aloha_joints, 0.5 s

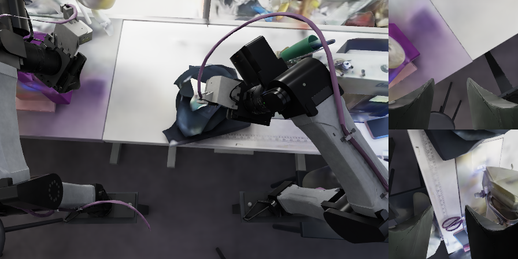R joints 36 79 95 -87 5 -46, 222 -168 265, 31 13 -94, 94 -18 29, 41. L joints 7 87 106 -84 15 45, 298 299 285, 43 -20 -88, -63 -77 -13, 41. Camera -26 -10 818, 33 -1 -94, -1 -100 0
[0.126, 1.524, 1.855, -1.474, 0.261, 0.788, 0.47, 0.624, 1.387, 1.657, -1.510, 0.082, -0.802, 0.47]

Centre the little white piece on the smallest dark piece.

[0.126, 1.524, 1.855, -1.474, 0.261, 0.788, 0.48, 0.635, 1.382, 1.654, -1.528, 0.093, -0.794, 0.48]
